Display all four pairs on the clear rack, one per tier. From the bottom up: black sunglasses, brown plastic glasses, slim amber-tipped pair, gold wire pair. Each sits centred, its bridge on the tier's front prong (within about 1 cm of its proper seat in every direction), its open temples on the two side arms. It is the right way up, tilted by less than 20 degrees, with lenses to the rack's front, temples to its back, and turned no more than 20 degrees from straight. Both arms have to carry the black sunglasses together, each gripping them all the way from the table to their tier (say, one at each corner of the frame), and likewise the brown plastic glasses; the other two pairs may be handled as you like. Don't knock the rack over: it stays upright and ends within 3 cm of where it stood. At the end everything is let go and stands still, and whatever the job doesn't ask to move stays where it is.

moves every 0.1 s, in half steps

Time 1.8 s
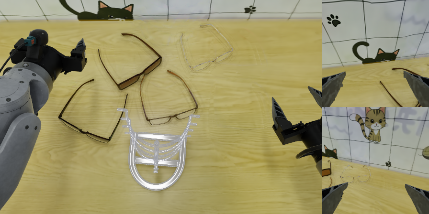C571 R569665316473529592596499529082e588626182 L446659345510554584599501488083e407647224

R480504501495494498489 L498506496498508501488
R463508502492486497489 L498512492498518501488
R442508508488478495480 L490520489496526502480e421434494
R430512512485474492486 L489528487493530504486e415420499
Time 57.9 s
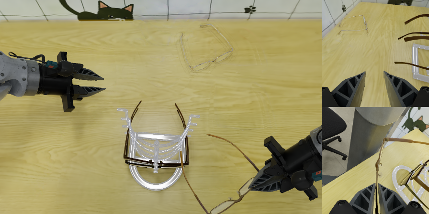C571 R544672266432565466436468570003e617591229 L464686329579559518522500402025e386608256

R484498495500496500498
R487498495
R492498497
hold
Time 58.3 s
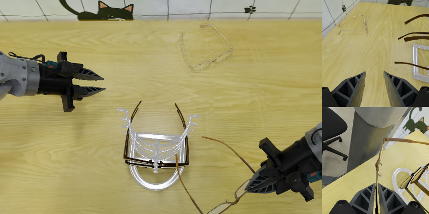C571 R542672265432565465435468569003e617591229 L464686329579559518522500402025e386608256

hold
hold
R478498495497498499498
R458496487496498497498
R441492489495498498498
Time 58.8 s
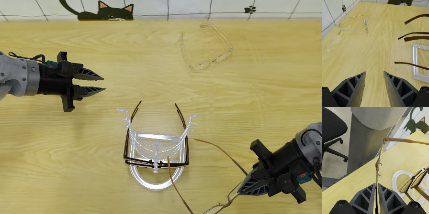C571 R537672263434565464434471569003e617592231 L464686329579559518522500402025e386608256

R436490496493500499498
R437488508491508500498
R441488516488516499498
R446486522487524500498
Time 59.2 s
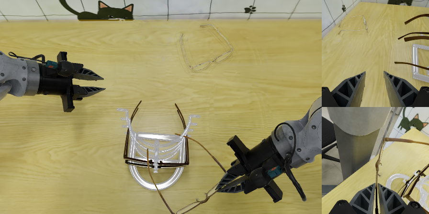C571 R526671266432564465440478577003e616595237 L464686329579559518522500402025e386608256

R446484526486530503498
R449480523486534503498
R448478517486532503498
R449478509485532501498
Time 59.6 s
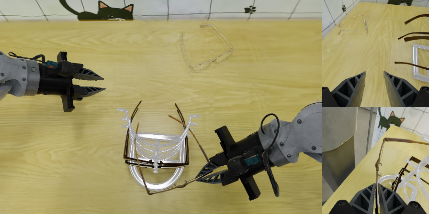C571 R516668271425561476460486591003e616596238 L464686329579559518522500402025e386608256

R449478509485534501498
R453476508486532503498
R457476508487532500498
R470478517489528501498
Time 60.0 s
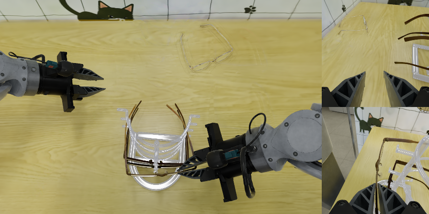C571 R507664273421560489483495598003e616596238 L464686329579559518522500402025e386608256

R482476527495524503498
R492494533497520495498
R494506528499516489498
R492502515500508496498
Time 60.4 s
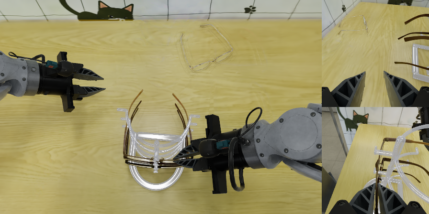C571 R505664279423563499496497600003e615596239 L464686329579559518522500402025e386608256

R494506505503502501498
R495514504504502500498
R498520501
R500518500504500498498
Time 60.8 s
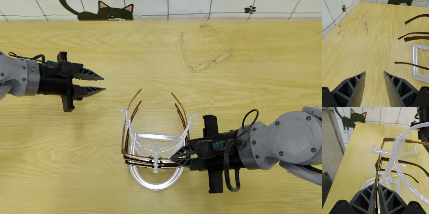C571 R504666280423564502497494600003e615597239 L464686329579559518522500402025e386608256

R500516500
R501516497
R502516499e498514496
R500514500e500512496
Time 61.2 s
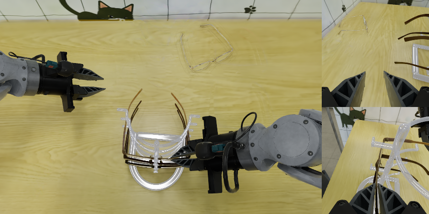C571 R504668280423564503497492600003e615599239 L464686329579559518522500402025e386608256

R500510496
R501506497
hold
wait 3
R500502504
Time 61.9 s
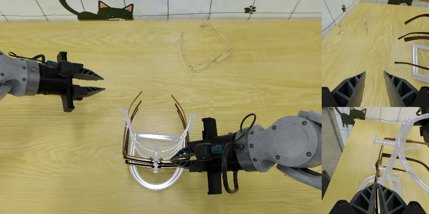C571 R504669280423564502497493600003e615599239 L464686329579559518522500402025e386608256

R501502506
R500502504502500499514
R499500503502500499510
R498498501500500500507
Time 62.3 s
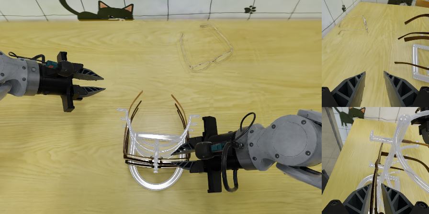C571 R505670281423564503497492600013e615599240 L464686329579559518522500402025e386608256

hold
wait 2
R513488498 L505502502
R525476497 L508502503
R536468500 L519504506500498500500
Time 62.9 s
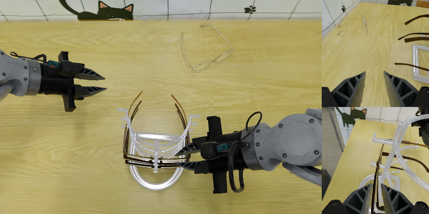C571 R507667280423564502496492600013e616597237 L465686330579559518522500403025e387609257

R538466501498500501500 L525506510
R543462506497498504500 L546508517501498497500
R545460509498496505500 L563510525
R536472514 L554510520499498498500
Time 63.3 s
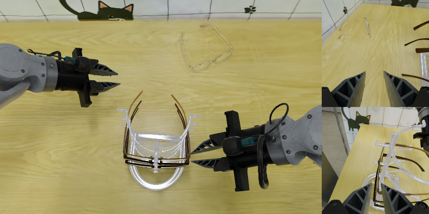C571 R515660280422562498493494600013e617592231 L474688333579558520524501403025e390612261

R529476515497498504500 L553508523
R528470511495496507500 L557510530499498498500
R530470516496496506500 L567508532
R529474515498496505500 L567508532499498498500
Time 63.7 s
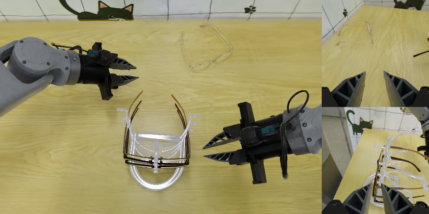C571 R520654281419559493489497599013e617590229 L485690339579558521525500403025e397616268

R527478514497498504500 L568508534499496498500
R526480512497498504500 L567506532
R521490506502504499500 L568508529501496497500
R519500502506510495500 L570510528500494496500e547534519
